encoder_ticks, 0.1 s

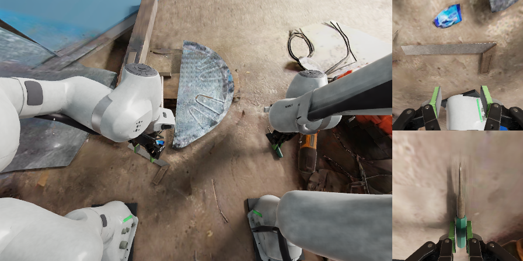R joints -18 5 6 -160 -15 145 -8, 274 -373 14, -33 -6 -94, 19 -98 0, 17. L joints -22 -16 -9 -162 -2 124 4, 226 170 109, -30 20 -93, -53 -85 -1, 64. Camera 71 -1 710, 38 -3 -93, -3 -100 2
1845,2105,2117,227,1879,3698,1954,17,1796,1869,1946,208,2027,3464,2090,64

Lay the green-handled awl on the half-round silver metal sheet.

1845,2100,2118,222,1881,3697,1953,0,1718,1892,1885,131,1930,3580,2025,64
